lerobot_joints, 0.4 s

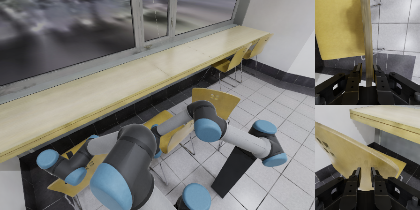R joints -135 -25 72 -199 -89 0, 549 447 44, 61 64 -47, 72 -69 0, 20. L joints -151 -58 99 -143 -96 117, 535 725 66, 24 2 -97, -97 -2 -24, 20. Camera -70 564 941, 58 -46 -68, -62 -78 0
{"right_j1.pos": -134.8, "right_j2.pos": -25.5, "right_j3.pos": 72.2, "right_j4.pos": -199.1, "right_j5.pos": -89.0, "right_j6.pos": -0.5, "right_grip.pos": 23, "left_j1.pos": -150.8, "left_j2.pos": -58.4, "left_j3.pos": 98.5, "left_j4.pos": -142.9, "left_j5.pos": -95.9, "left_j6.pos": 117.3, "left_grip.pos": 24}

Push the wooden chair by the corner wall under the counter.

{"right_j1.pos": -137.0, "right_j2.pos": -23.4, "right_j3.pos": 67.7, "right_j4.pos": -196.6, "right_j5.pos": -87.6, "right_j6.pos": -1.3, "right_grip.pos": 24, "left_j1.pos": -152.6, "left_j2.pos": -55.7, "left_j3.pos": 93.1, "left_j4.pos": -141.1, "left_j5.pos": -95.5, "left_j6.pos": 116.5, "left_grip.pos": 24}
